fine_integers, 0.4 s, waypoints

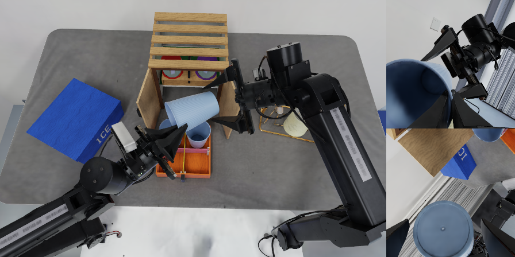R 285 -39 353, 7 86 -51, -73 -30 -61, 75. L 214 26 371, 63 -76 15, -75 -56 36, 4. Camera 1 1 855, 40 0 -92, 2 -100 1
28530,-3934,35318,-19345,8890,4140,7510,21402,2627,37089,15647,-4034,15289,374

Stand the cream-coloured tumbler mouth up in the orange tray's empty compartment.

29326,-8209,35190,-19964,8717,3098,7550,21001,3651,37099,15672,-4051,15303,0
